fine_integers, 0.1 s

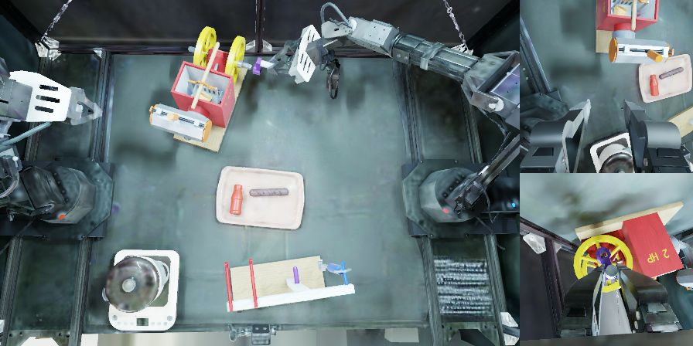R 315 -25 123, 2 70 -71, -92 28 25, 13. L 100 301 336, 12 -29 -95, -27 -93 25, 33. Camera -122 33 850, 22 -4 -97, -1 -100 4
31494,-2534,12339,-14156,21313,8585,1279,9980,30094,33620,28354,-3634,2291,3334

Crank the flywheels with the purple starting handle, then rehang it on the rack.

31506,-2018,12328,-14166,21267,8567,0,9981,30090,33627,28337,-3625,2295,3398
